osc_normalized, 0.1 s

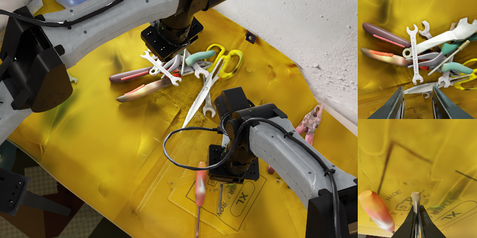R 169 -177 18, -25 -6 -97, 21 -98 0, 5. L 355 25 129, -1 -2 -100, 86 -51 0, 34. Camera 2 -3 845, 30 -5 -95, 30 -94 14

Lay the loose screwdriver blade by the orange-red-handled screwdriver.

[-0.006, -0.002, 0.017, -0.001, 0.008, 0.000, 0.58, 0.032, 0.021, -0.084, -0.007, -0.015, 0.015, 0.40]
